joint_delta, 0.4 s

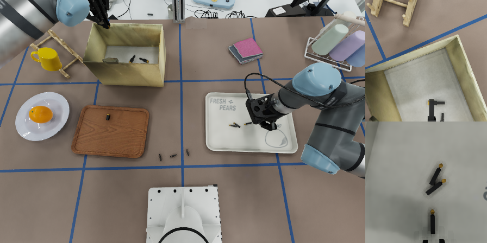R joints 32 -81 105 -75 112 -35, 376 -325 38, 0 -1 -100, 98 20 0, 17. L joints -60 -140 -77 -82 -128 -105, 689 250 238, 0 0 -100, 90 -43 0, 10. Camera 189 -7 648, 30 -1 -95, -3 -100 0

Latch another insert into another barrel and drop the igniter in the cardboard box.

R500500500500500500501 L512506520465506488490
